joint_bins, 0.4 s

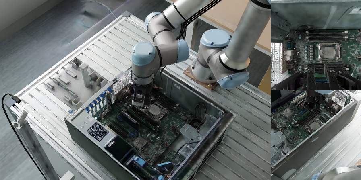R joints 58 -96 134 -127 -91 -30, 378 -80 87, 0 0 -100, 1 100 0, 27. Camera 923 356 1153, -44 -38 -81, -65 76 0

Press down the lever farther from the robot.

130 98 103 182 130 130 255
